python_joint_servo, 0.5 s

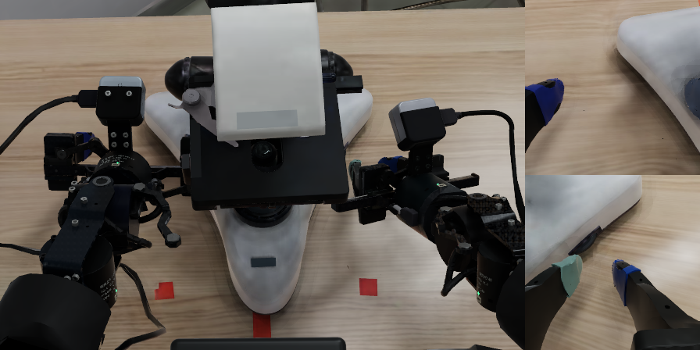R joints 34 20 -54 32 55 12 10, 414 -116 42, 73 36 -58, 30 -93 -21, 27. L joints -29 -6 19 43 -16 9 10, 438 137 63, 80 -3 -60, -5 -100 -1, 99. Camera -70 9 818, 52 -1 -85, -2 -100 0
right.servo_j([0.586, 0.341, -0.949, 0.559, 0.960, 0.205, 0.172])
right.gripper.move(0.027)
left.servo_j([-0.515, -0.100, 0.326, 0.747, -0.280, 0.157, 0.179])
left.gripper.move(0.099)

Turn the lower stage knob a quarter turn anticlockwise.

right.servo_j([0.640, 0.416, -1.088, 0.591, 0.773, 0.376, 0.329])
right.gripper.move(0.039)
left.servo_j([-0.504, -0.096, 0.334, 0.737, -0.281, 0.148, 0.206])
left.gripper.move(0.100)
